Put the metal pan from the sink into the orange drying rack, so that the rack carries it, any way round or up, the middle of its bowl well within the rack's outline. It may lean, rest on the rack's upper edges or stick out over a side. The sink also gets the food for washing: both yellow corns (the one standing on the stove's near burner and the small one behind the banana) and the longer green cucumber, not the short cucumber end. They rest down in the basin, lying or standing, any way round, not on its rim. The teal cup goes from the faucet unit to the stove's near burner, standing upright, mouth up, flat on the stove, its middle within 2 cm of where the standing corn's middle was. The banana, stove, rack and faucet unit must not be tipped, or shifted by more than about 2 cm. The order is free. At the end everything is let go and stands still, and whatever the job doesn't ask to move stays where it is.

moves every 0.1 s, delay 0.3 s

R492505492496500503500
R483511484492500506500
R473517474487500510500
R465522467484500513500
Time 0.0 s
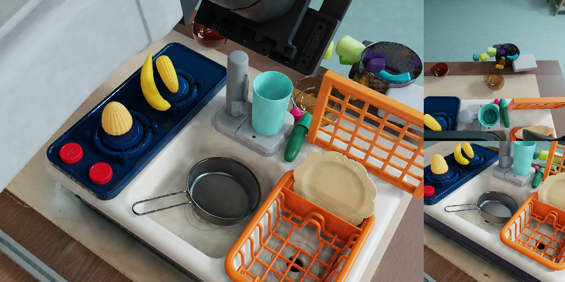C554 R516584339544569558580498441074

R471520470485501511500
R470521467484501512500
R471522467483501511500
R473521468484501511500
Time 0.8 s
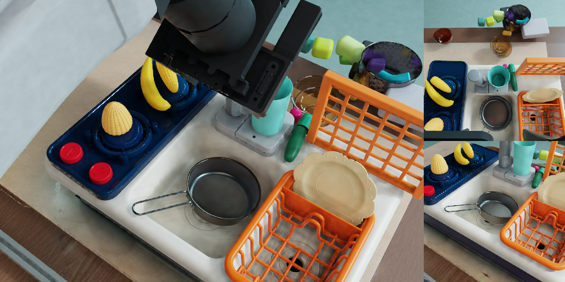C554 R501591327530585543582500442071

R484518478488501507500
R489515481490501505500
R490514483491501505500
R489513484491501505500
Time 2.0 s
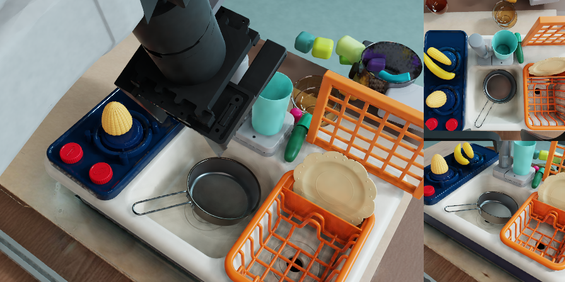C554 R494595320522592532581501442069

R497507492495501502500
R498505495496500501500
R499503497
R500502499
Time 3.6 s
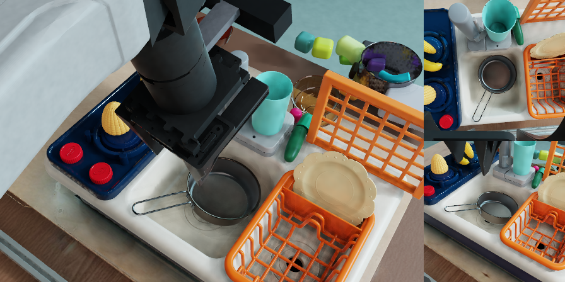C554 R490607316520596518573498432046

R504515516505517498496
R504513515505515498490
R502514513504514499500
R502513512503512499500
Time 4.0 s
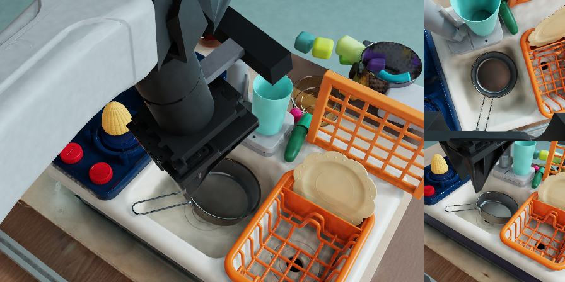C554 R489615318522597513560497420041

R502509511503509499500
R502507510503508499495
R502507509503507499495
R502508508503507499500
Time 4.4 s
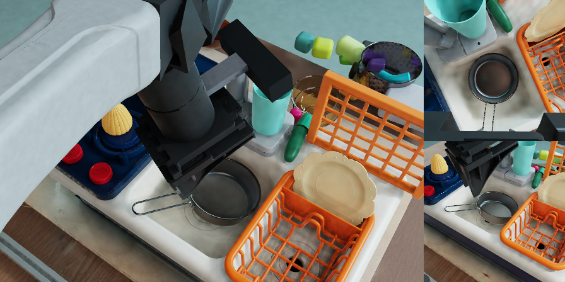C554 R489620320524597510549497413036

R501509508502507499500
R502506508502506499500
R502503508503504499500
R503501507503503499500
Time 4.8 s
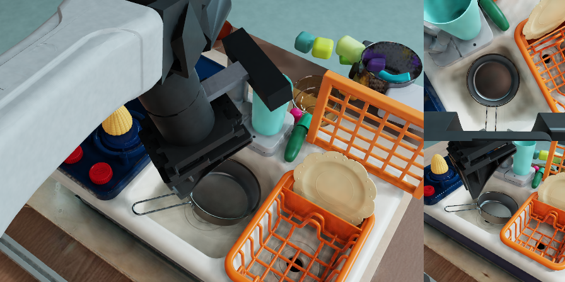C554 R489622320524597509545497411030

R502500506503502499500
R502500505
R502500505
R502500504
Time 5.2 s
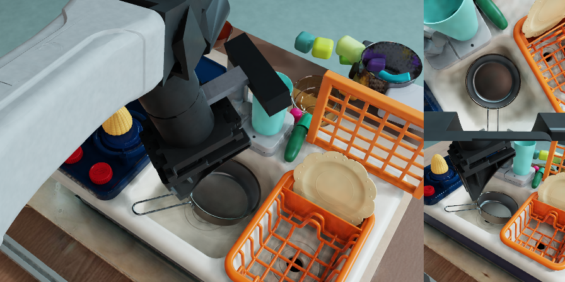C554 R489623321525597508541497409030

R501499503
hold
hold
hold
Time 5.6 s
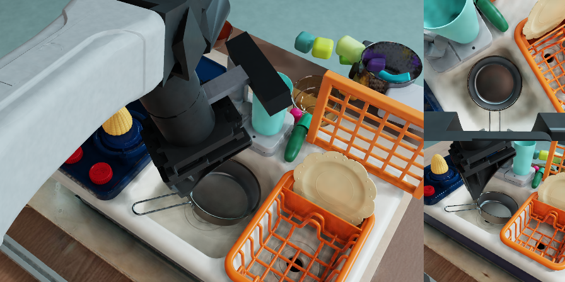C554 R489623322525596509541498409030

hold
R499509499
R498517499
R497519499
R499515502
R501511505
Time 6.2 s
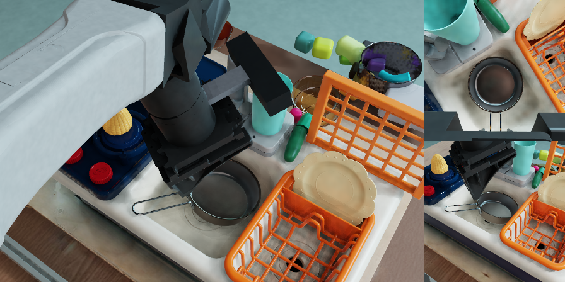C554 R489625322525596509540498409030

R502511505
R501509504
R501507504
R501507504
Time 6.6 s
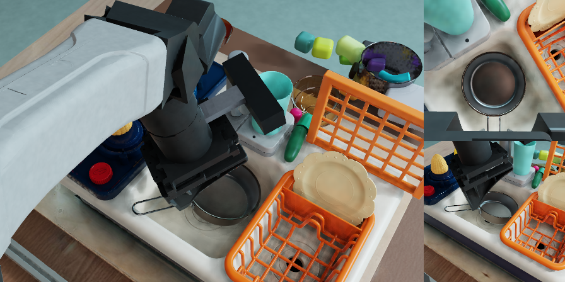C554 R488631321525596508540497409030

R501508503
R500510501
R500508501
R500505501
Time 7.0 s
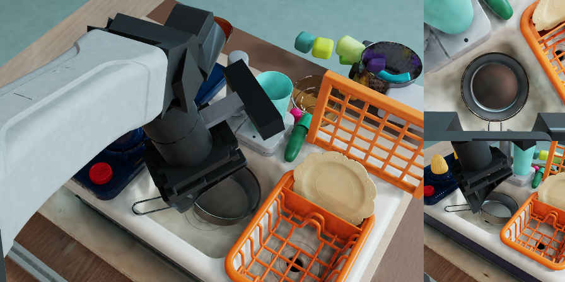C554 R489633322526596509540498409030

R500502502
R500501502
hold
hold
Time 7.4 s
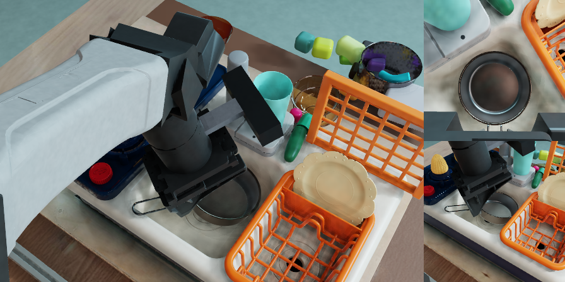C554 R489635322526596510540499408030

hold
R500501500500499500469
R500500500500499500469
R500500500500499500482
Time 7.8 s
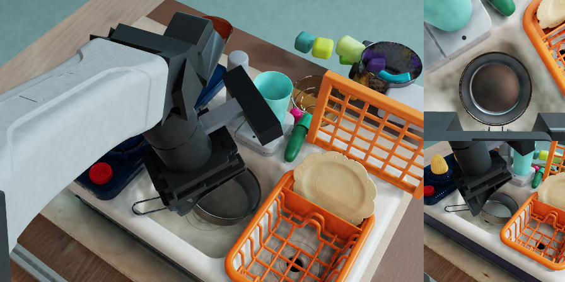C554 R488635322526596510540498409030

R500500500500499500483
R500500500500500500483
R500500500500500500483
hold
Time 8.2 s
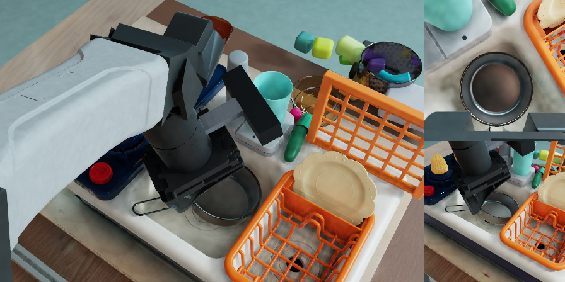C554 R488635322526596510540498409017

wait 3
R500486496
R500472491500500499490
R501450488501500498490
R503432488503500496490
R512438480503499496490
R518455468500500496490
R520474459497500498490
R520485458496498499490
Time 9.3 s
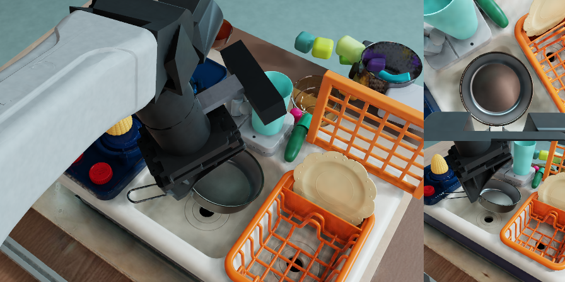C554 R490619322528595515541502409017

R523488462499496499490
R525490465501495499490
R525497466501494499490
R521503470501493499490
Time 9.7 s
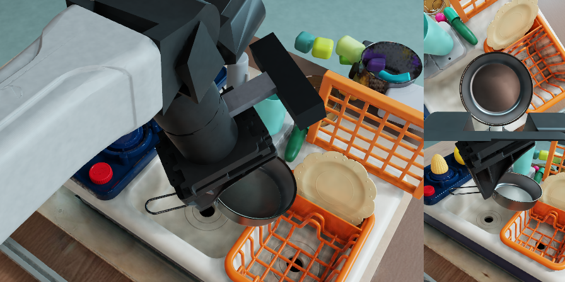C554 R498614309531594510537498407017

R517506477502492499490
R511510488503492498490
R507511497504493498490
R505513501504495498490
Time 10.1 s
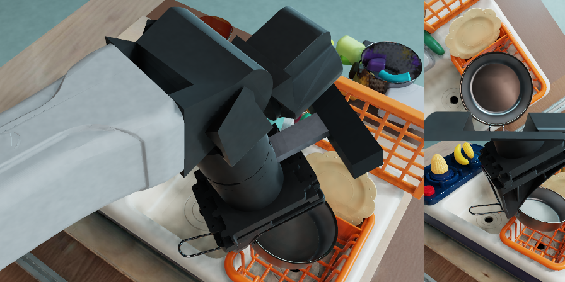C554 R506615297531595508536497407017

R505510502504496498490
R505505503504497497490
R505503503504498497490
R504503503504499497490
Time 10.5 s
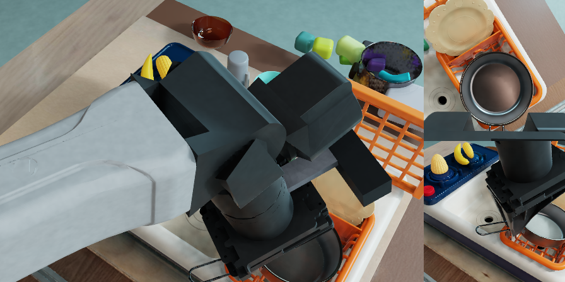C554 R507621295530595510540497408017

R503504503504499497490
R502505502503499498490
R501505502503500499490
R500503501
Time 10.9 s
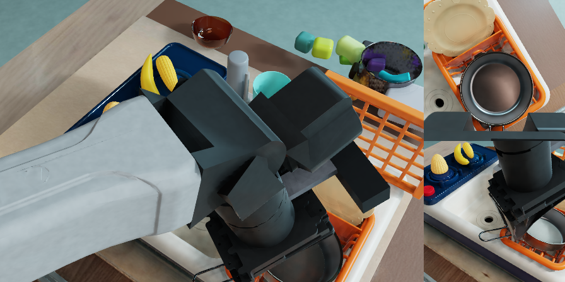C554 R508623296531594511541497409017

R500503501
R500502501
R500502501
R500502501
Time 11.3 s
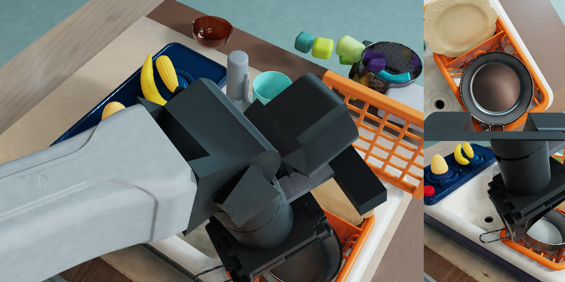C554 R508624296532594513541498409017

R500502501
R500502501
R501502500501500500514
R501502500501500500513
R501502500501500500513
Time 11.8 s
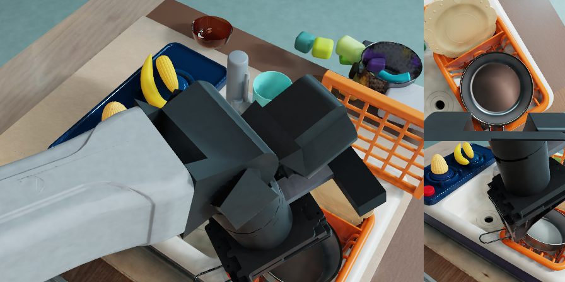C554 R508624296532594513541499409017

hold
R500498501
R499498501
R499498500
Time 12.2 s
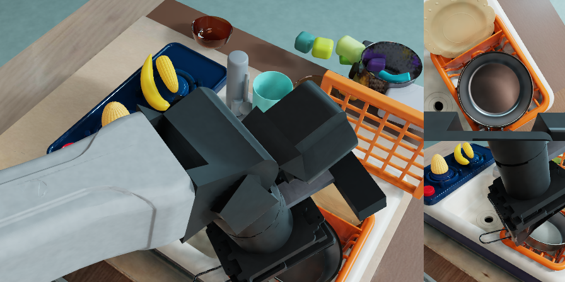C554 R509625296532594513541499409029

R499498500
hold
hold
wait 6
R501498500
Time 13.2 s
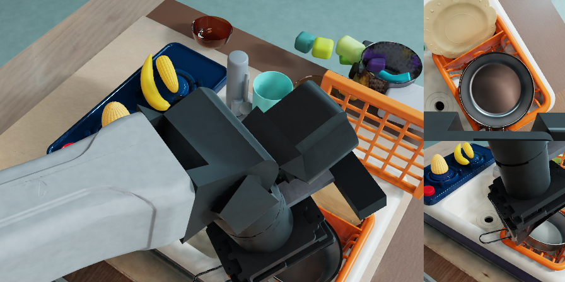C554 R508625296532594514541500409029

R501498501
R501498501
hold
hold
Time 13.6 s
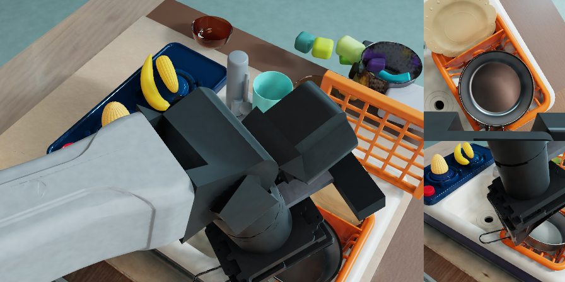C554 R508625296532594514541500409029

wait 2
R500487500500493500500
R500474501500486500500
R498466505500479499500
R495468508500475500500
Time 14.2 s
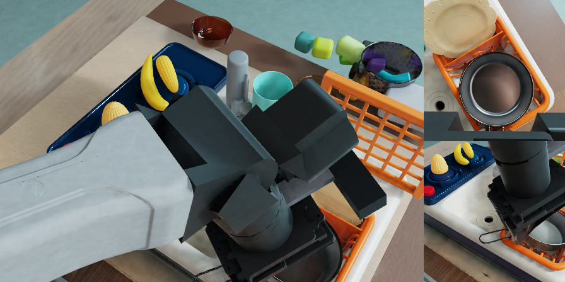C554 R508624296532594514542500409029

R486480514498473503500
R481489521497472505500
R477498530496471505500
R477502535497472504500
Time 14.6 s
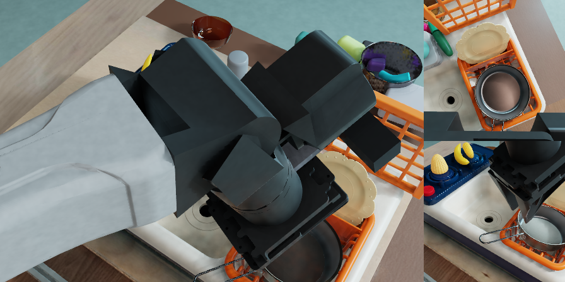C554 R510612298534591523556500417029

R478504538498473503500
R480503539498475502500
R482502540499475501500
R483502542500475501500
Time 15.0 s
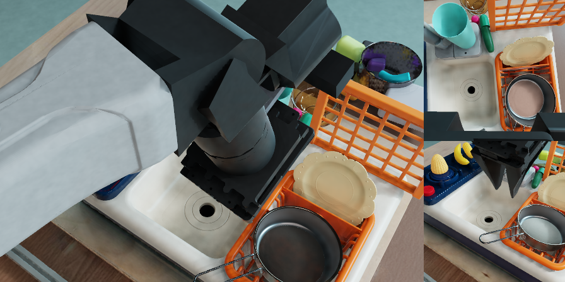C554 R502609310522593531581500442029

R484502543500475500500
R484502545501475500500
R484501546502475500500
R484502546502475500500
